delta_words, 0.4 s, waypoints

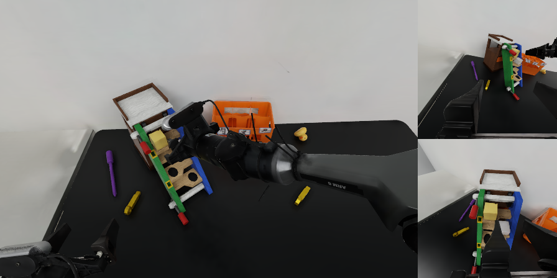R -92 412 365, -59 49 65, 74 -1 67, 45. L -253 427 147, 5 33 94, 99 -17 1, 100. Camera 628, -3 76 65, 100 4 0

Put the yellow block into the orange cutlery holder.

R left 15 up 12 near 28 tipaway 2 cw 5 tipleft 2 open 1 L right 0
